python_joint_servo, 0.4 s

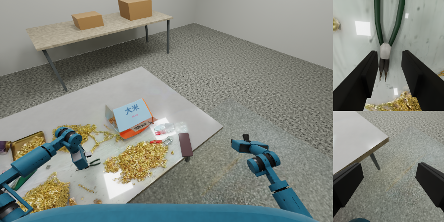R joints 109 -89 74 79 -9 -52 -156, 582 -421 146, 73 -2 -68, -5 -100 -3, 72. L joints -110 -71 127 -72 -27 79 31, 494 469 41, 0 1 -100, -84 -54 0, 31. Torso joints 432. Base. Camera 60 1 914, 71 0 -71, 0 -100 1
right.servo_j([1.908, -1.550, 1.293, 1.370, -0.160, -0.912, -2.731])
right.gripper.move(0.072)
left.servo_j([-1.919, -1.233, 2.215, -1.265, -0.474, 1.385, 0.534])
left.gripper.move(0.031)
torso.move(0.432)
base.move(0.000, 0.000, 0.000)

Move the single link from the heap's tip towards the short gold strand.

left.servo_j([-1.838, -1.374, 2.182, -1.409, -0.311, 1.528, 0.042])
left.gripper.move(0.019)
